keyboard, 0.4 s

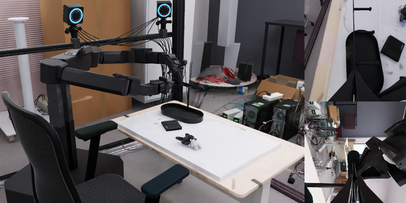R 126 600 1982, 72 1 69, 2 -100 0, 8. L 182 596 1990, 41 76 -50, -70 -8 -71, 2. Camera 797, 0 34 94, 100 0 0

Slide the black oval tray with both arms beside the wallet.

R> a1 f8 w1 x8 L> a1 f9 w1 i3 x2
